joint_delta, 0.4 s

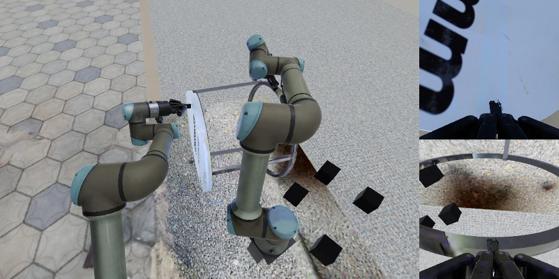R joints 50 -69 75 -107 -120 65, 523 -689 618, -20 -47 -86, 95 -30 -5, 0. L joints 61 -43 70 -171 -149 29, 680 -237 591, -4 -95 -30, 100 -3 -5, 0. Camera -69 118 1321, 53 -34 -77, -54 -84 0

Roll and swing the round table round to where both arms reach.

R505498503501499505499 L507498506503495508500
